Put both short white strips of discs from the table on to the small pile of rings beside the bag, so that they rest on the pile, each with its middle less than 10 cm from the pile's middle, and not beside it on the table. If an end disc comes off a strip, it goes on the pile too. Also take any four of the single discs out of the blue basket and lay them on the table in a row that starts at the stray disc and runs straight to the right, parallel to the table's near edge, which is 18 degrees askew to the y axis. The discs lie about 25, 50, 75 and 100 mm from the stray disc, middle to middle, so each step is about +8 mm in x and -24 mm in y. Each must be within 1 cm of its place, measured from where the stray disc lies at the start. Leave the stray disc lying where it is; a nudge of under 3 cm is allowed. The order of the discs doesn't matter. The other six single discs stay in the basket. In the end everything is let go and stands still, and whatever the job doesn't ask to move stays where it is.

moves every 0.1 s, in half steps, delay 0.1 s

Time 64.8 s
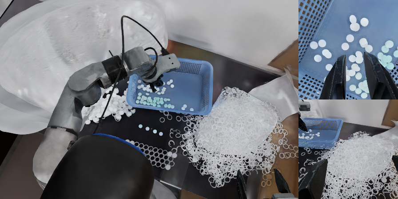C571 R562645256497528596600503503083e525652201 L505681328530595511541498409019e459623302

L497508520503492503500
L494508519503492503500
L496508518503494503500
L495510515
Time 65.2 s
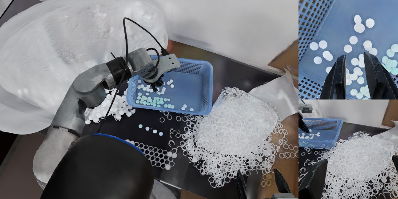C571 R562645256497528596600503503083e525652201 L505683329528595511544498410019e462624301

L495506515
L496500514
L496496512
L496494512
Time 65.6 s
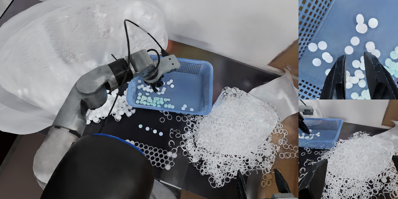C571 R562645256497528596600503503083e525652201 L505685330527596511544498410019e463624300

L496494512
L496494512
L498494511
L498494507
L499496504
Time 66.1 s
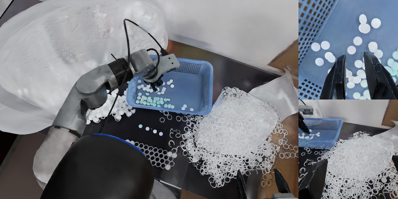C571 R562645256497528596600503503083e525652201 L505685331527596512545499411019e463624300

hold
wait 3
L501506502
L501510504
L499514504
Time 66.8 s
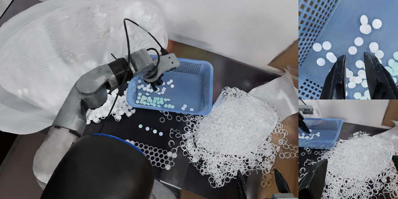C571 R562645256497528596600503503083e525652201 L505685331527596513545499411019e463624300

L497516503
L496518501
L498518501
L498518501
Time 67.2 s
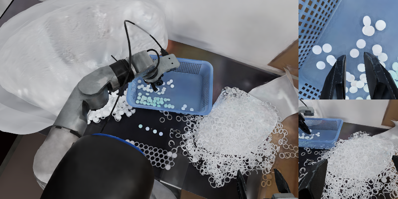C571 R562645256497528596600503503083e525652201 L505687332527595513545500411019e464625300

L496514501
L496510499
L496506499
L497506499
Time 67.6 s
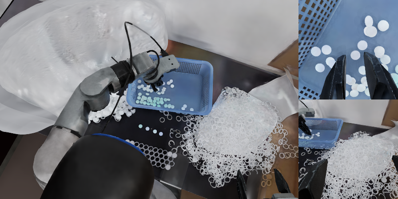C571 R562645256497528596600503503083e525652201 L505688332527595513545500411019e464626300

L497506497
L497504499
L497504499
hold
hold
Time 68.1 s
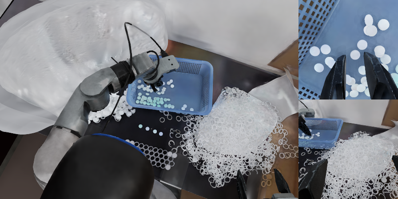C571 R562645256497528596600503503083e525652201 L505688332527595513545500411019e464626300

L497502499500500500481
L498502501500500500481
L501502497499500498490
L499502498500500500490
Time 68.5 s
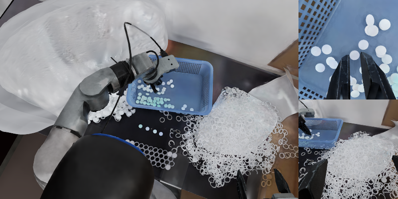C571 R562645256497528596600503503083e525652201 L505688332527595513545500411011e464626300

L501502497500500500490
hold
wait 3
L501472496499504498490
L499442492501510496490
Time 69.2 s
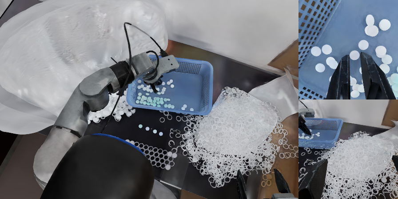C571 R562645256497528596600503503083e525652201 L505688332527595514545500410011e463626300

L508414474502522489490
L516402462507534483490
L525408432505540479490
L531416408505542479490
